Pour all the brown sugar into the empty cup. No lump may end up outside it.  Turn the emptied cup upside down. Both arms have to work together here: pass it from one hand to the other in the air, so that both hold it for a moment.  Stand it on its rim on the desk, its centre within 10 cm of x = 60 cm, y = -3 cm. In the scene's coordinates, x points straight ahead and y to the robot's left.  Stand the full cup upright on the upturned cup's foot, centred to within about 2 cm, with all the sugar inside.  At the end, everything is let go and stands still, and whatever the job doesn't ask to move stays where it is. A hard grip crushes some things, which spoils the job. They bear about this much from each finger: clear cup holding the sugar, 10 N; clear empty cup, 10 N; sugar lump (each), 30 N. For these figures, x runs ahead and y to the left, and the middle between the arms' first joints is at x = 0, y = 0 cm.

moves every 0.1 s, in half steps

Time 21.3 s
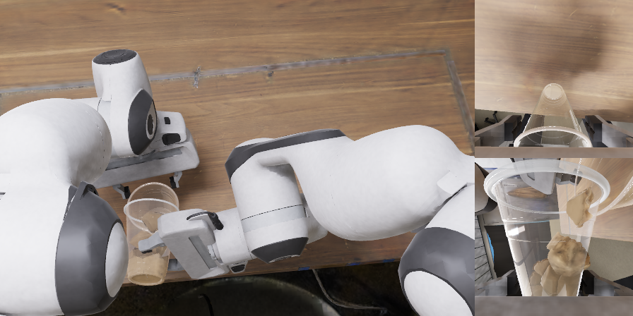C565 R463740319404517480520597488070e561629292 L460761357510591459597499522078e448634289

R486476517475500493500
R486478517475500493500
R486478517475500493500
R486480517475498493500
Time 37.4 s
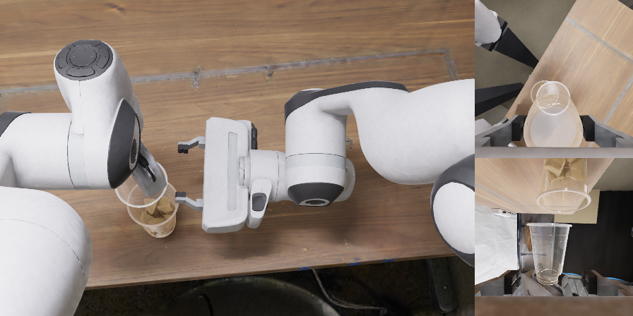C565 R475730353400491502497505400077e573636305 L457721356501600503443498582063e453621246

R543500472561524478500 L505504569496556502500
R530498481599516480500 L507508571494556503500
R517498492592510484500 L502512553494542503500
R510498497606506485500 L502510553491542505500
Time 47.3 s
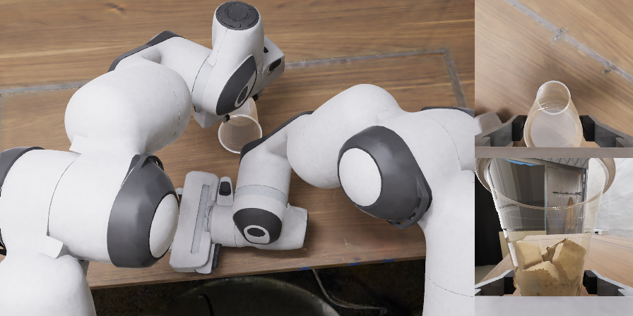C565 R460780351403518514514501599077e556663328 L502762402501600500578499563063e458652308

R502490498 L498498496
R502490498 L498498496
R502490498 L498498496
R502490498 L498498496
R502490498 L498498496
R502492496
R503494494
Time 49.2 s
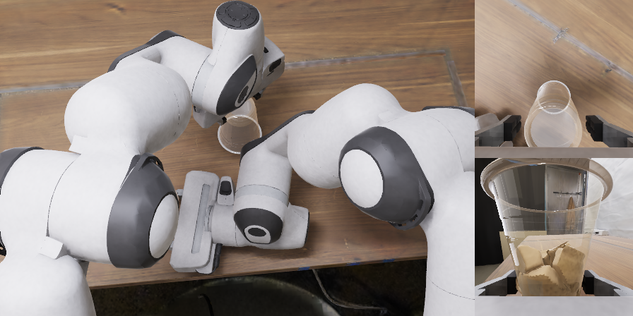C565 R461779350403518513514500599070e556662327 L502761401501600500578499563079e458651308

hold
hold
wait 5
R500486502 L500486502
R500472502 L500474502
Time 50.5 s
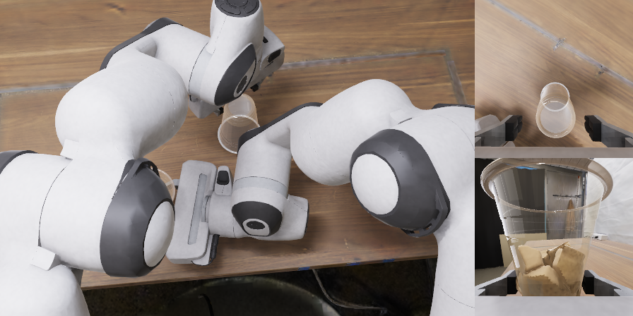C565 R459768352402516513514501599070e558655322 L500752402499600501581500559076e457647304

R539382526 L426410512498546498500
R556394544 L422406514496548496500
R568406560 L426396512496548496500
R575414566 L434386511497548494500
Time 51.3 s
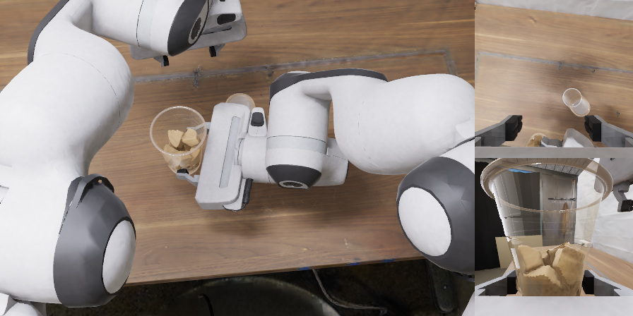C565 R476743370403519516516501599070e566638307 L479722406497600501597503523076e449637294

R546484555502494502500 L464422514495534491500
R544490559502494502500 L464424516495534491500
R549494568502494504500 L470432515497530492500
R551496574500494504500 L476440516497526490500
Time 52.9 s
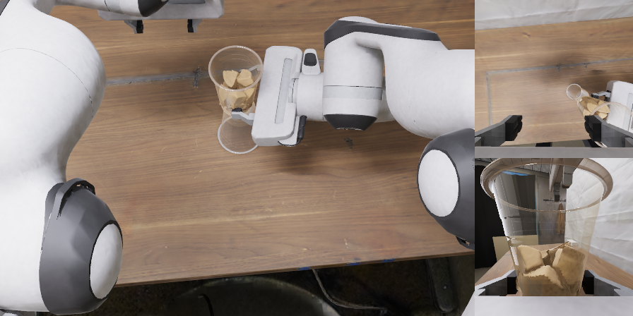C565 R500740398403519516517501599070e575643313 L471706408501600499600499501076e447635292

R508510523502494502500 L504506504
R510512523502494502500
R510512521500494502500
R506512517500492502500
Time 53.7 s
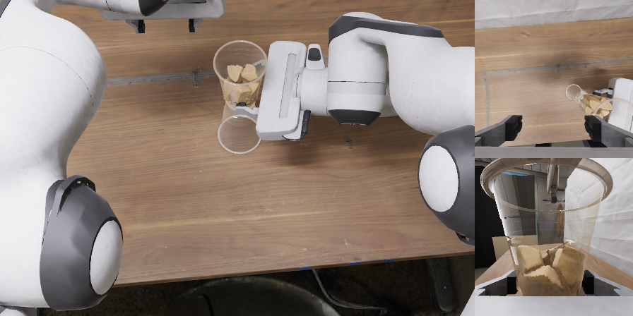C565 R501740401403519516516501599070e576644315 L471706409501600499600499501076e447636293

R499510506500492502500
R499510508
R499508508
R498504504
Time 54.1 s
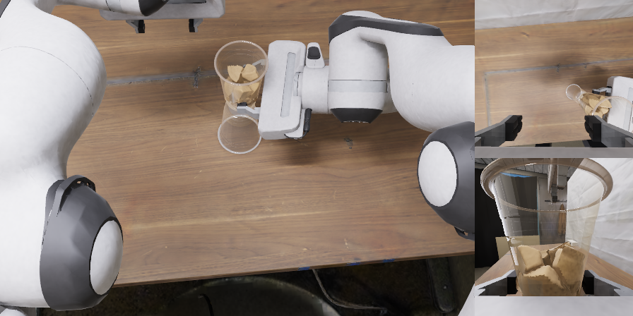C565 R502741402403518513514501599070e576646316 L471706409501600499600499501076e447636293

hold
R498498498
R498496498
R498496496
R498496496
R498496496
R498496496
R498496496
R498496496
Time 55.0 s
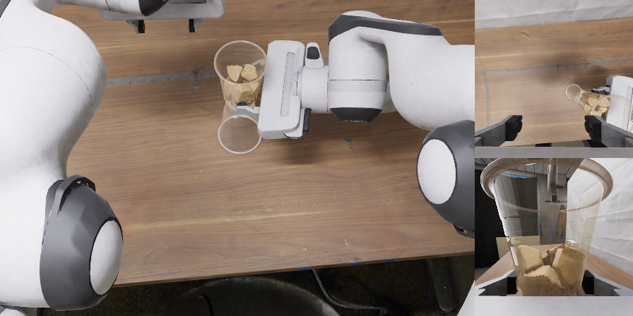C565 R501742402402518513513501599070e576646317 L471706409501600499600499501076e447636293

R500496496
R500496498
R502498496
hold
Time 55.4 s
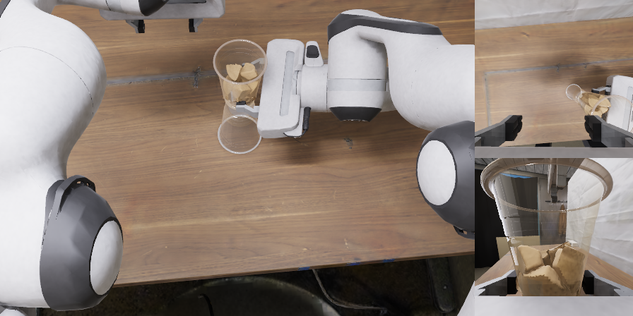C565 R501741402402518513513501599070e576646317 L471706409501600499600499501076e447636293

R502502496
R502504496
R502504496
hold
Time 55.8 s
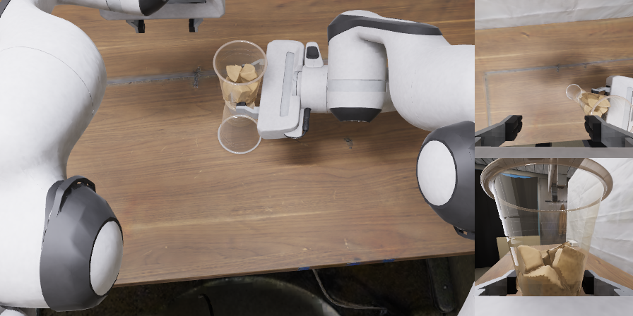C565 R501741402402518513513501599070e576646317 L471706409501600499600499501076e447636292

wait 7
R498508502
R498516502
R498522502
R498526502
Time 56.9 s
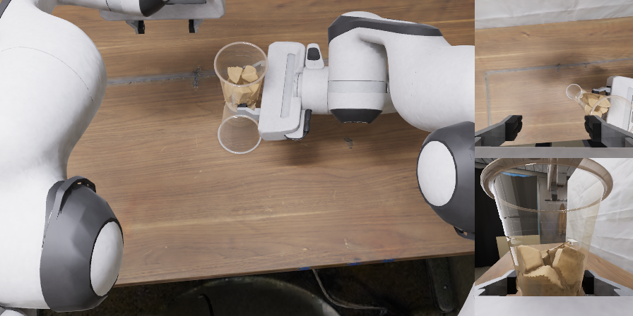C565 R502742401403519513514501599070e576646317 L471706408501600499600499501076e447636292

R498528504
R495530506
R495532506
R493530507
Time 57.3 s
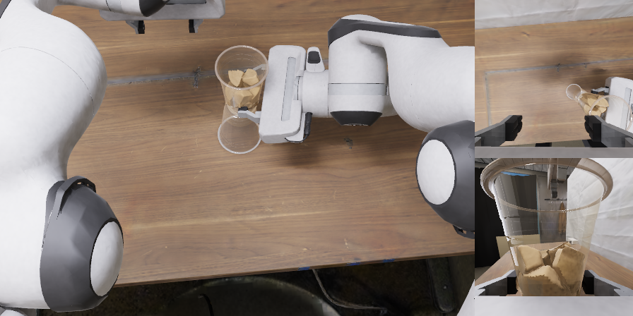C565 R502744401403519513514502599070e576646317 L471706408501600499600499501076e447636292

R493528507
R493524509
R493522511
R493518511
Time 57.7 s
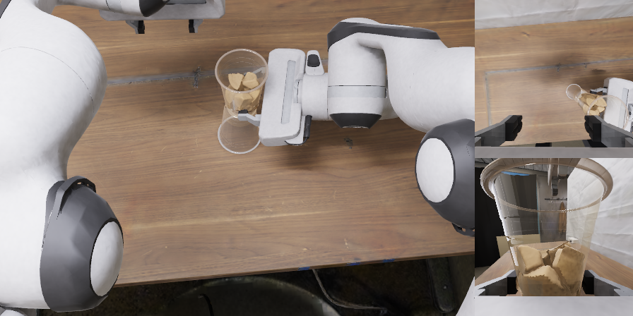C565 R502746400403519513514502599070e576647318 L471706408501600499600499501076e447636292

R493516513
R493514513
R495514514506500503500
R495514514506500503500
R495514514
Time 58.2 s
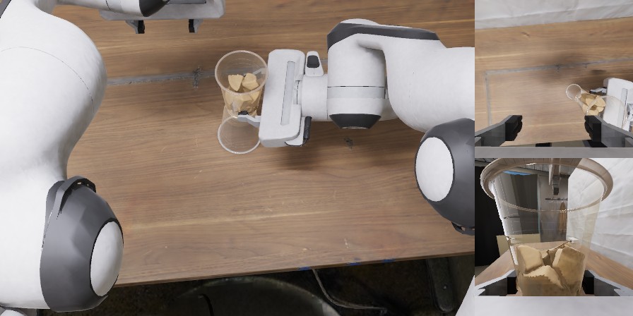C565 R502747400403519513513501599070e576648318 L471706408501600499600499501076e447636292

R495510514
R495506512
R497500506
hold
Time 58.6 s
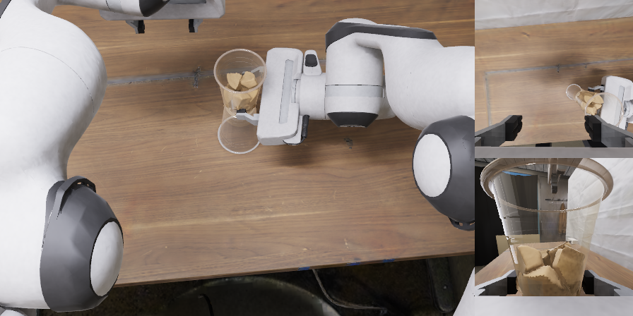C565 R501748402403518513513500599070e576650320 L471706408501600499600499501076e447636292

hold
hold
hold
hold
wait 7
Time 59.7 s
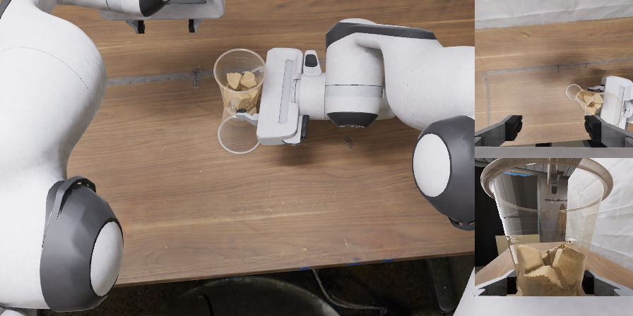C565 R501748402403518513514500599070e576650320 L471706408501600499600499501076e447636292

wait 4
R500498496500500500508
R500498496500500500508
R502498498500500500505
R502494502
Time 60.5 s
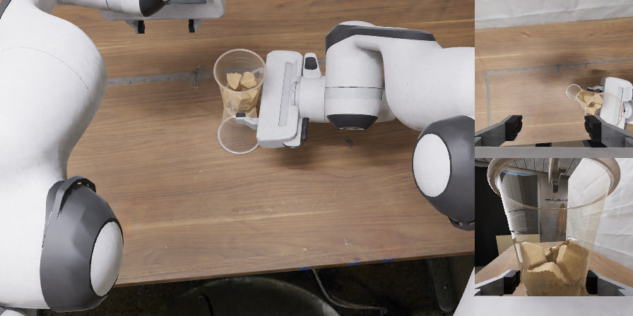C565 R501749401403518513513500599077e576650320 L471706408501600499600499501076e447636292

R502492504
R502492504
R502494504
R504496502
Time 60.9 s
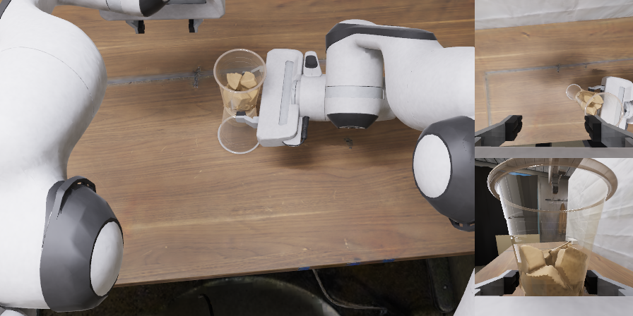C565 R501748401403518513514499599077e576649320 L471706408501600499600499501076e447636292

R510500497
R517504494
R531504491
R541502488
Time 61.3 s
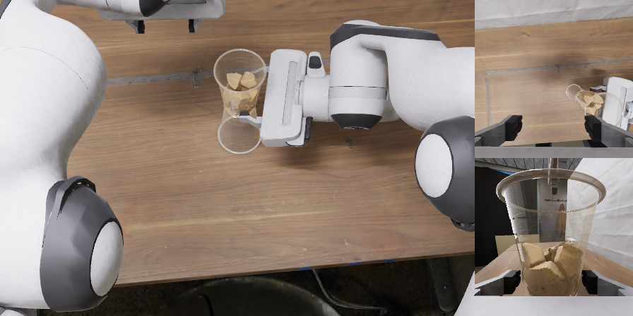C565 R504748401403518514514500599077e577649319 L471706408501600499600499501076e447636292

R560496488
R574492486
R578484484
R574480482500494498500
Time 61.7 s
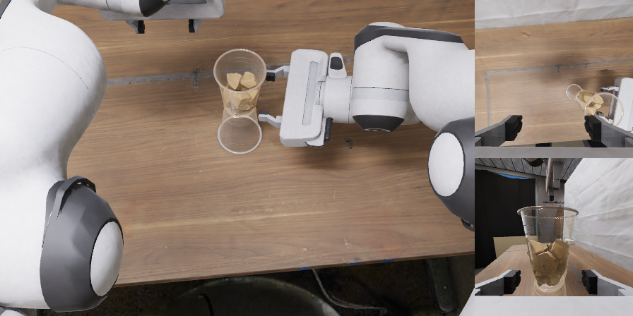C565 R514746401403516517517500599077e580647317 L471706408501600499600499501076e447636292

R562480482500494496500
R542486482498492496500
R534470481496492496500
R532454481496492496500
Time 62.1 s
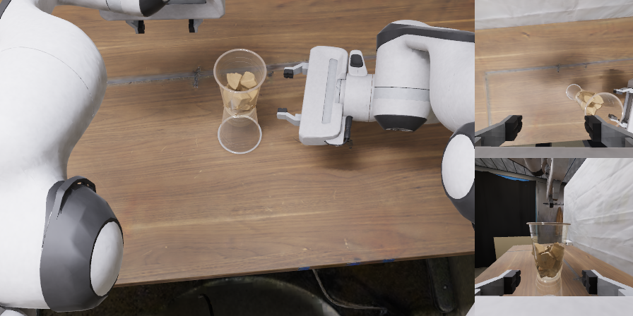C565 R521742401403515517517499599077e582644314 L471706408501600499600499501076e447636292

R526460485496492496500
R518474486497492494500
R510490485495492493500
R501504486494492495500
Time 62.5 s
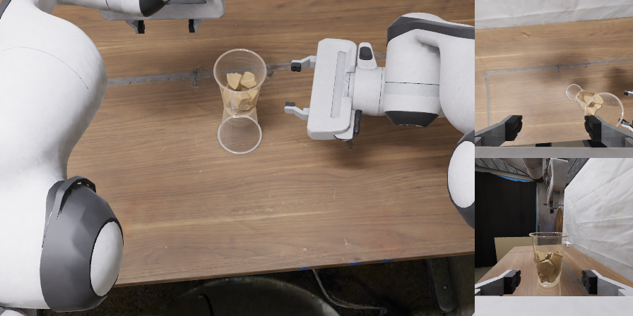C565 R524737400403516517517498599077e582641311 L471706408501600499600499501076e447636292

R499510486494492495500
R501510488494492495500
R501508494496494498500
R502504498
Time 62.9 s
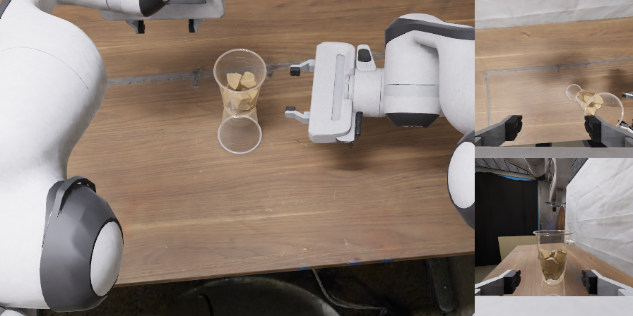C565 R524738398403518514514500599077e582641310 L471706408501600499600499501076e447636292

hold
hold
R500500504
R498500504
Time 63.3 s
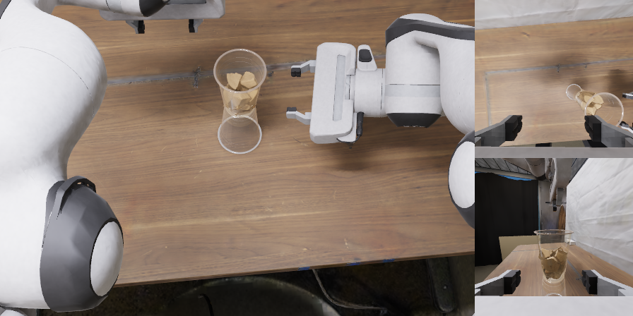C565 R524738398403518513514500599077e583641310 L471706408501600499600499501076e447636292

R497500506
R497500506
R497500506
R497500506
R498502504
R498502504
R498502502
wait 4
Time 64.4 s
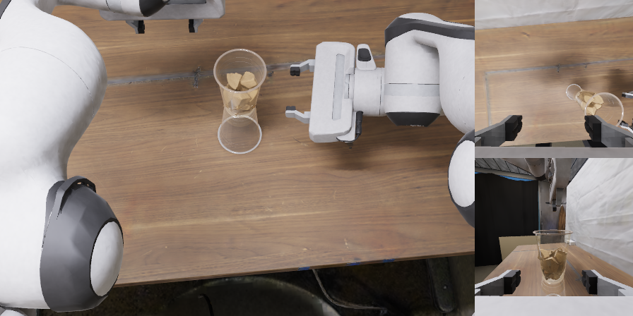C565 R524738399402518513513500599077e583641311 L471706408501600499600499501076e447636292

hold
hold
hold
hold
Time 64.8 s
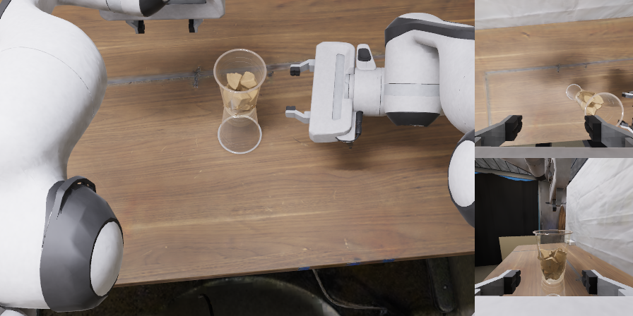C565 R524738399402518513513500599077e583641311 L471706408501600499600499501076e447636292

hold
hold
hold
hold
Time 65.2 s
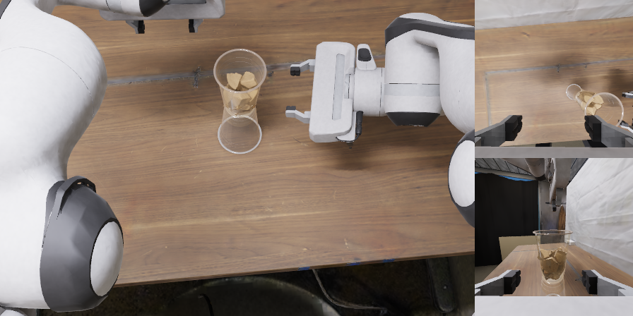C565 R524738399402517513514500599077e583641311 L471706408501600499600499501076e447636292

hold
hold
hold
hold
